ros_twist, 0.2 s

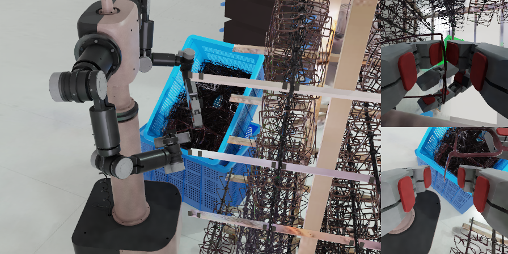R 224 49 680, -8 81 -58, 97 19 13, 55. L 336 69 743, 24 -95 -22, -6 -24 97, 10. Camera 448 -1503 1821, -8 82 -56, 100 10 0

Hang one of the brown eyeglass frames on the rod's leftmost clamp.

right_twist: {linear: {x: -0.005, y: 0.008, z: -0.009}, angular: {x: -0.01, y: -0.01, z: 0.00}}
right_gripper: {position: 0.053}
left_twist: {linear: {x: 0.000, y: 0.000, z: 0.000}, angular: {x: 0.00, y: 0.00, z: 0.00}}
left_gripper: {position: 0.009}
